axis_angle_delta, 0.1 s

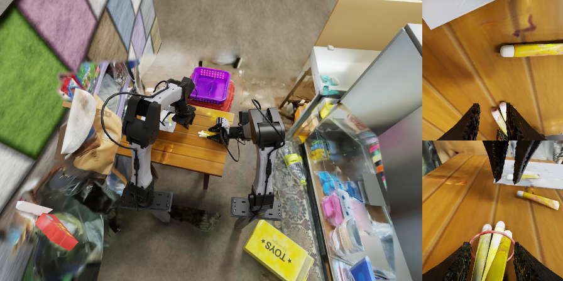R 334 -10 14, 1 97 -25, 100 -1 -1, 41. L 354 95 45, -7 -16 -99, 87 -48 1, 26. Camera -189 -34 949, 46 1 -89, 8 -100 2

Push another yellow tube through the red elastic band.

right gripper: 3.4
left position: 0.3 2.6 1.0; rotation: 0.55 -0.30 -0.78 16.0; gripper: 2.9
